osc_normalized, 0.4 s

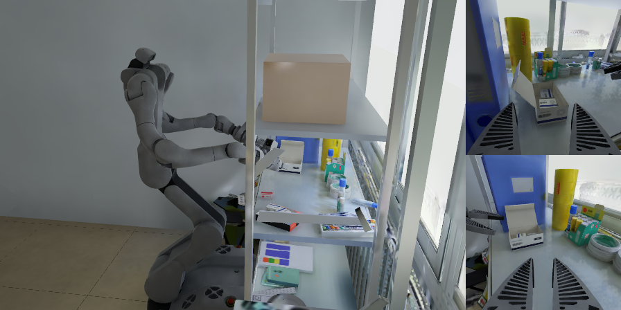R 381 -43 105, 46 77 -46, 86 -51 0, 37. L 330 221 88, 87 -37 -34, -39 -92 1, 108. Base. Camera 306 -1879 828, -8 94 -34, 100 9 0

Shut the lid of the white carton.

[-0.017, -0.196, -0.005, -0.007, 0.010, -0.063, 0.39, 0.000, 0.000, 0.000, 0.000, 0.000, 0.000, -0.83, 0.000, 0.000, 0.000]
